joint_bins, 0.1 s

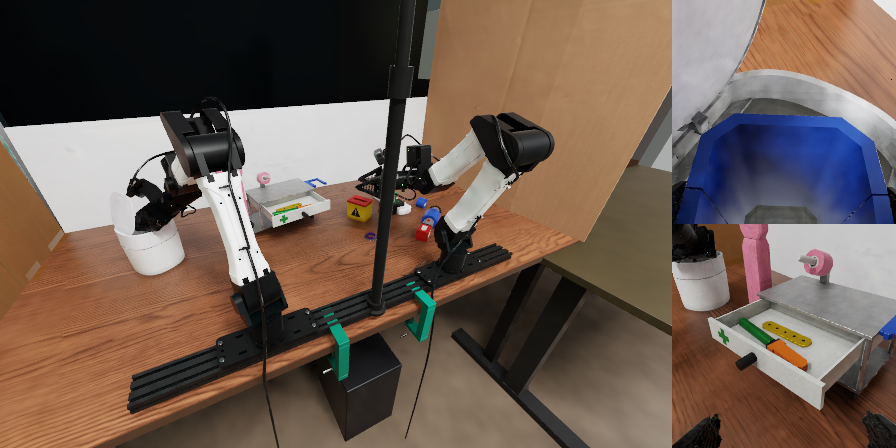R joints -4 66 18 35 -57 -11, 292 -129 206, 59 79 -14, 80 -60 0, 61. L joints 16 111 70 -2 -38 -32, 445 482 144, 39 75 -53, 89 -45 2, 72. Camera -386 284 528, 77 -37 -51, -43 -90 0

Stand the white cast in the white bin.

128 128 128 128 128 128 164 128 128 128 129 128 128 180
